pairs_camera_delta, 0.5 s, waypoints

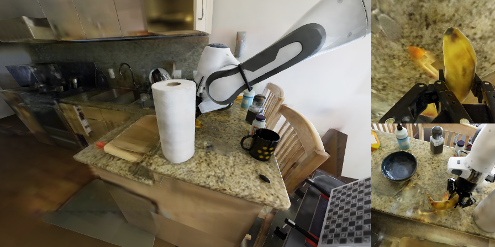R 28 -18 639, -22 68 70, -84 23 -49, 39. Camera 378, -2 -85 -53

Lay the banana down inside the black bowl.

position x=+100 y=-128 z=+78 rotation rx=+10.3 ry=+11.7 rz=+2.9 grip=-1
